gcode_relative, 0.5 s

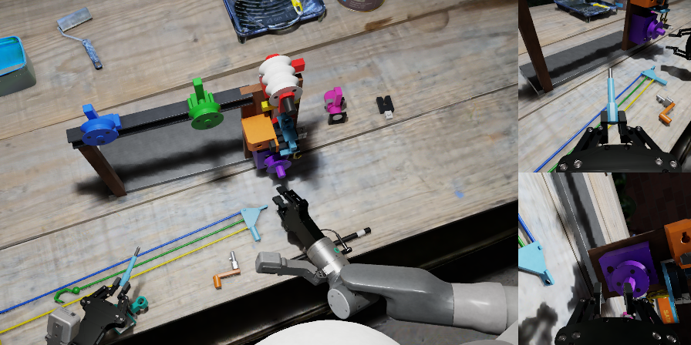R 436 -121 100, 96 23 -18, 25 -32 91, 26. L 345 233 151, 71 -65 -26, -67 -74 3, 12. Camera 119 34 1067, 37 -12 -92, -31 -95 0

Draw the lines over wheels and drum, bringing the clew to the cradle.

T1 G91 G1 X-5.2 Y5.2 Z-3.2 A-7.2 B2.8 C6.0 S26.9
T2 G91 G1 X13.0 Y33.3 Z44.8 A-5.8 B-5.8 C-3.5 S0.0
